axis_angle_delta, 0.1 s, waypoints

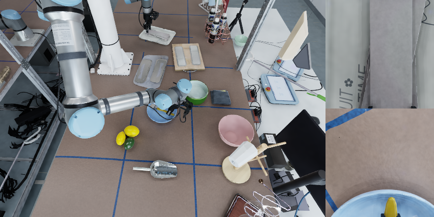R 444 -487 40, -22 11 -97, -43 -90 0, 17. L 220 427 41, 0 0 -100, -34 -94 0, 55. Camera 431 -1119 1007, -3 56 -83, 100 5 0

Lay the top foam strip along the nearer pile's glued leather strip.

right position: 0.0 0.0 -0.9; rotation: -0.38 0.32 -0.87 0.1; gripper: 4.0
left position: 0.1 0.2 -0.3; rotation: -0.02 0.65 0.76 0.5; gripper: 6.8
